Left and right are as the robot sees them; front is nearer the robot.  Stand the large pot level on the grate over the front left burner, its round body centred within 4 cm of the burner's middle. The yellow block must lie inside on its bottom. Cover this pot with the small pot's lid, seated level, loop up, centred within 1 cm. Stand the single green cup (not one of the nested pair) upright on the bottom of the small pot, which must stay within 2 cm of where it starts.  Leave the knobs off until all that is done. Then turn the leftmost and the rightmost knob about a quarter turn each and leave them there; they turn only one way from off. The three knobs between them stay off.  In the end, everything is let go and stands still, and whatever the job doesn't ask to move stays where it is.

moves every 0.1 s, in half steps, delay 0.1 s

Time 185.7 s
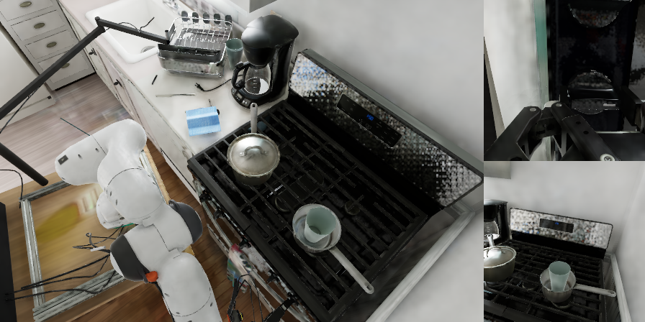C557 R543760280574506567505400504053e453666303

R512500499498510501460
R509502498500510503460e505480504
R509502498500510503460
R509502498500510503460
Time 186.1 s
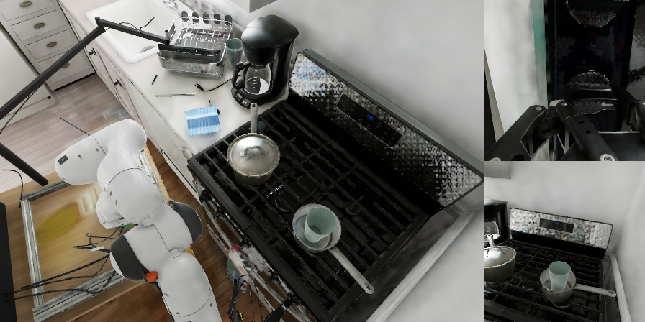C557 R543759280574506567505400503047e453666303

R509502498500510503490
R509502498500510503490
R509502498500510503490
R509502498500508503490
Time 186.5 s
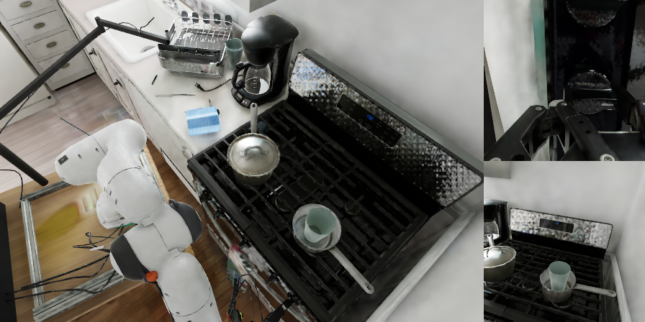C557 R543759280575506566505400503047e453665303

R509502498498506501490
R509502498
R507502500
R507502500
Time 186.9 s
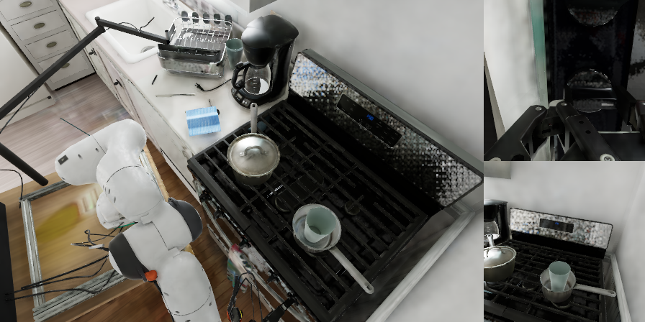C557 R543759280577506564506400503047e453663303

R507502500
R507502500
R507502500476496481490
R507502500453494463490
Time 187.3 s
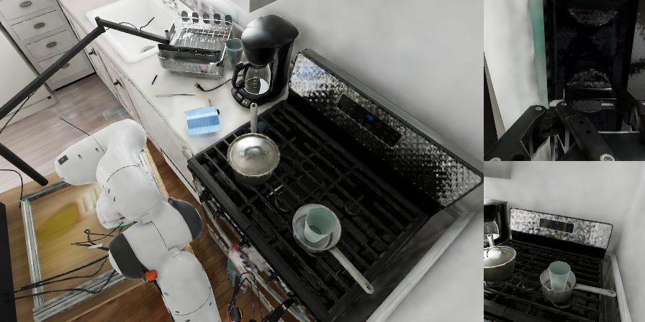C557 R543759280577506563506400503047e453663304

R507502500421492436490
R508500501398490419490
R508500501385488408490
R508498501378488401490
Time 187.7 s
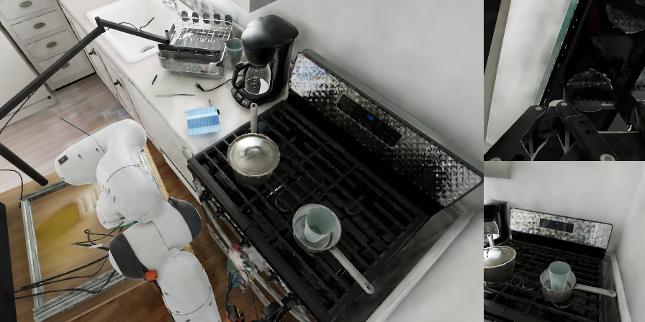C557 R543760280577507563477411539047e453663304

R507496502378486401490
R507494502381486402490
R505494504398488416490
R504492505417488432490
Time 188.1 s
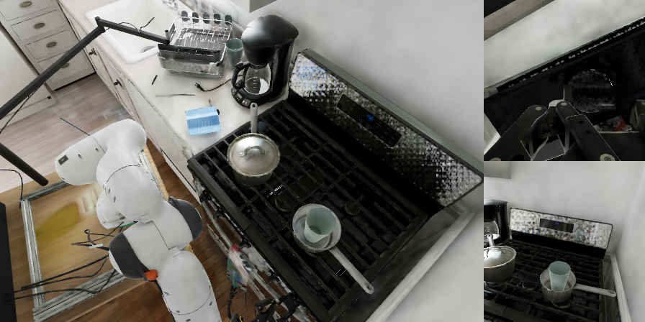C557 R544760279578509562447457573047e454663304

R503492508446490453490
R503492508466492470490e496502498
R500490507484494485518e495502496
R500490507495494494518
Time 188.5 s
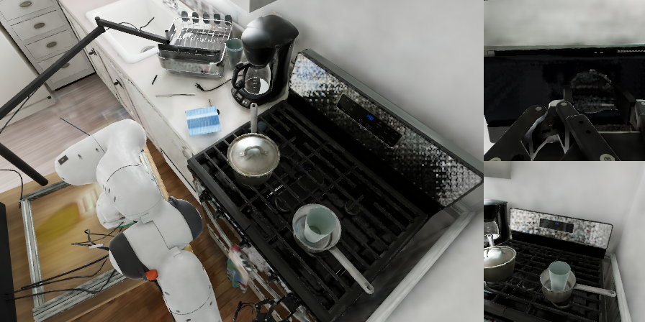C557 R544760279578509561439498579047e454663304

R500490507498494494518
R496490508498494494512
R490494503499494496500
R486496501499494496500
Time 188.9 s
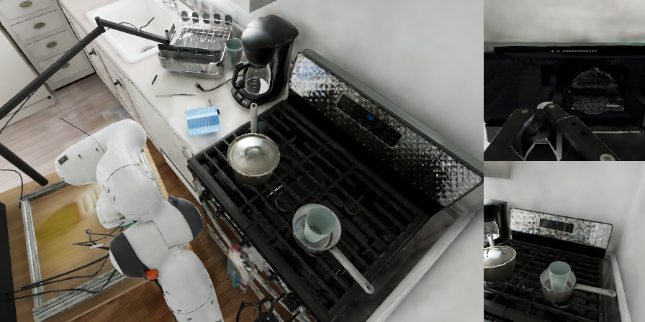C557 R546760280579509561439499579065e454662304

R484496502499494496500
R484496502499494496500
R487496502499494496500
R490494503499494496500
R496494501499496496500
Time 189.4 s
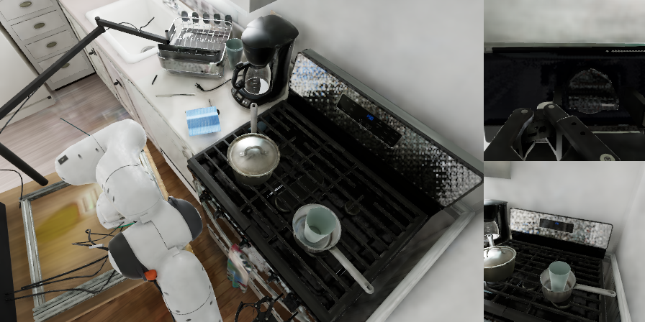C557 R544760280578509562438500578066e453662304

R500496500
hold
hold
hold
